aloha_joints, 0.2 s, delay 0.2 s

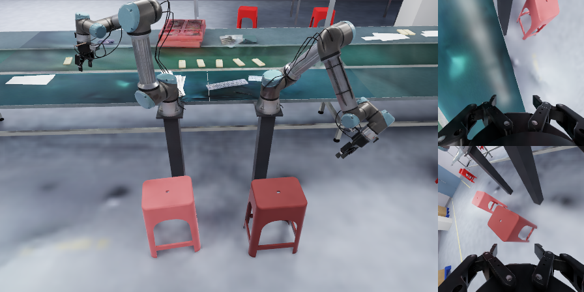R joints -50 -50 103 -120 -121 13, -397 -633 690, -8 61 -79, 53 -64 -55, 88. L joints 143 -90 109 -116 -79 -19, 156 816 966, -9 20 -97, -95 29 15, 88. Camera -1540 59 1745, 77 -3 -64, -4 -100 0
[2.495, -1.563, 1.904, -2.026, -1.379, -0.327, 1.00, -0.868, -0.879, 1.790, -2.090, -2.116, 0.222, 1.00]

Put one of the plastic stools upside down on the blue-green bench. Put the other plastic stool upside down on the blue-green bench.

[2.793, -1.408, 1.892, -2.088, -1.368, -0.348, 1.00, -0.868, -0.879, 1.790, -2.090, -2.117, 0.222, 1.00]
